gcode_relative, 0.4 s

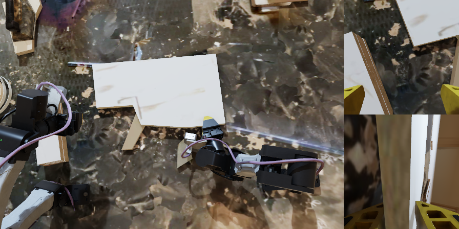R 224 -127 36, 92 14 -35, 35 3 94, 24. L 244 321 220, 42 -13 -90, -23 -97 3, 78. Camera 51 10 1073, 20 -1 -98, -7 -100 0

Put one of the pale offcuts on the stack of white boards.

T1 G91 G1 X12.9 Y-3.5 Z50.9 A-2.0 B7.1 C0.6 S0.0
T2 G91 G1 X-10.0 Y-39.3 Z-29.3 A-1.2 B-0.9 C-4.6 S77.3
